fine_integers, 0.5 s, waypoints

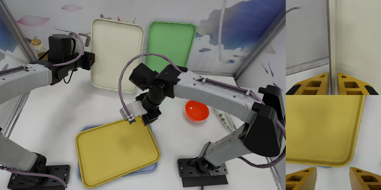R 173 -60 138, -1 26 -96, 89 45 12, 38. L 446 149 198, 80 -39 -45, -39 -91 9, 8. Camera -119 1 707, 57 -11 -82, -7 -99 9
17336,-6006,13785,-15439,-25479,-3378,3765,44613,14933,19792,24195,-4286,14496,783

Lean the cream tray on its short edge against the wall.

17334,-6002,13784,-15438,-25480,-3380,3776,52622,15123,16732,23319,-2698,17429,0
